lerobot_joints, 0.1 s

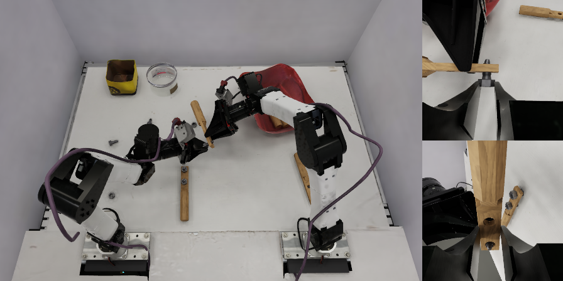R joints 23 123 88 -29 -62 29, 328 16 134, -19 89 -41, 12 -40 -91, 26. L joints -26 91 27 51 44 14, 290 42 128, 34 -92 -18, -94 -35 0, 20. Camera -164 18 978, 49 0 -87, -1 -100 0
{"right_j1.pos": 22.8, "right_j2.pos": 123.3, "right_j3.pos": 87.9, "right_j4.pos": -28.8, "right_j5.pos": -61.8, "right_j6.pos": 29.2, "right_grip.pos": 28, "left_j1.pos": -25.8, "left_j2.pos": 91.4, "left_j3.pos": 27.0, "left_j4.pos": 51.4, "left_j5.pos": 43.7, "left_j6.pos": 14.0, "left_grip.pos": 22}

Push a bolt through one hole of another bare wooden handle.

{"right_j1.pos": 23.0, "right_j2.pos": 123.6, "right_j3.pos": 88.4, "right_j4.pos": -29.6, "right_j5.pos": -61.8, "right_j6.pos": 28.3, "right_grip.pos": 0, "left_j1.pos": -28.6, "left_j2.pos": 91.7, "left_j3.pos": 30.6, "left_j4.pos": 48.6, "left_j5.pos": 40.8, "left_j6.pos": 12.8, "left_grip.pos": 0}
